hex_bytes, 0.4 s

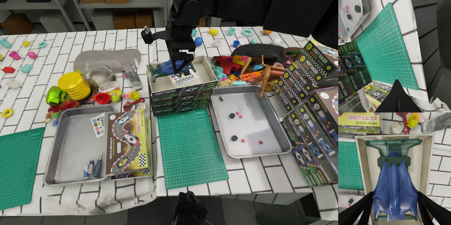R 14 339 387, -15 99 -2, -20 -1 98, 68. L 53 483 13, 18 75 64, -21 67 -72, 0. Base. Camera 567, -1 86 50, 100 1 0

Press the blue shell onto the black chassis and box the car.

7EF80B8038008008007417F17F68078047F6801FFF800800800
